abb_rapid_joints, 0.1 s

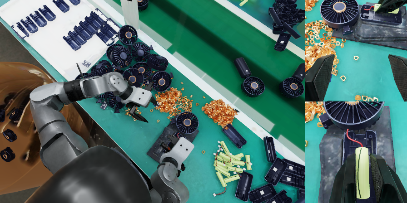R joints -6 -5 24 -41 64 67 -67, 226 -25 50, 67 19 -72, 15 -98 -12, 15. L joints -17 72 -15 -23 -38 28 -52, 234 112 100, 20 -74 -65, -96 -27 2, 64. Camera 117 -10 708, 23 23 -95, 70 -72 0
T_ROB_R: MoveAbsJ [-6.1,-5.1,24.4,-40.5,63.9,66.5,-67.4], vmax, fine, tool0;
T_ROB_R: g_MoveTo 14.5;
T_ROB_L: MoveAbsJ [-16.8,72.1,-15.0,-22.7,-38.3,27.8,-52.0], vmax, fine, tool0;
T_ROB_L: g_MoveTo 64.4;

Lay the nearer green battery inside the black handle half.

T_ROB_R: MoveAbsJ [-6.4,-4.8,25.6,-41.2,62.9,65.9,-67.2], vmax, fine, tool0;
T_ROB_R: g_MoveTo 0.0;
T_ROB_L: g_MoveTo 65.6;
